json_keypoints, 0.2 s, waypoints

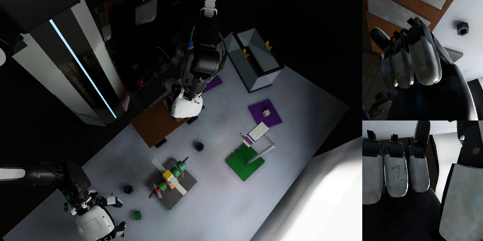R 424 -212 35, 34 70 -63, -90 44 1, 44, tips 39 102 69, 40 34 75, 23 74 8, 39 72 -5, 53 72 -17. L 228 161 156, -83 -36 -43, 54 -34 -77, 42, tips 29 -106 73, 31 -38 76, 19 -74 9, 32 -73 -5, 47 -73 -20. Camera 541 -50 857, -27 23 -93, 65 76 0
{"right": {"points": [383.2, -295.7, 110.4, 452.4, -226.2, 34.3, 395.1, -197.9, 34.8], "thumb": [38.9, 101.9, 68.7], "index": [39.8, 33.7, 74.8], "middle": [23.4, 73.8, 8.2], "ring": [38.6, 71.8, -4.9], "little": [52.8, 72.4, -16.7]}, "left": {"points": [327.5, 204.0, 207.2, 244.8, 150.6, 132.0, 211.0, 171.6, 179.9], "thumb": [29.3, -105.9, 72.9], "index": [30.5, -38.4, 76.1], "middle": [19.4, -73.8, 8.8], "ring": [32.0, -72.8, -4.8], "little": [47.3, -72.7, -19.9]}}

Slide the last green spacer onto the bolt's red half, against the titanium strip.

{"right": {"points": [383.1, -295.7, 110.3, 453.9, -227.0, 34.1, 393.1, -197.1, 34.7], "thumb": [39.0, 101.3, 68.6], "index": [39.8, 34.1, 74.7]}, "left": {"points": [325.4, 219.5, 202.6, 244.2, 158.8, 129.8, 208.3, 180.6, 183.8], "thumb": [29.4, -105.4, 72.8], "index": [30.6, -38.9, 76.0]}}
